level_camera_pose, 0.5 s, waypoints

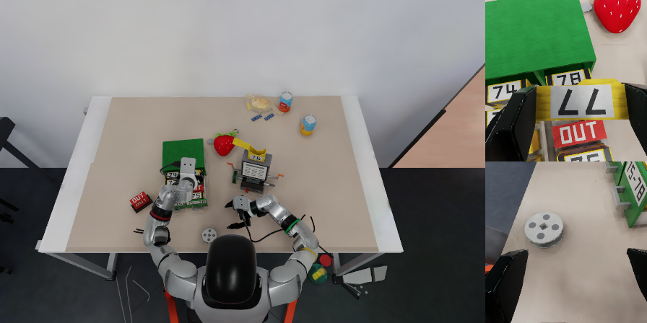R -31 1031 370, -86 49 -13, -12 6 99, 79. L -166 958 515, 2 63 77, 100 1 -4, 62. Camera 1107, 2 86 51, 100 -2 0
R492758342414549487488506599079 L459740379502563577600501496062

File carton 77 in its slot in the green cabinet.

L458741382490564577599502511059
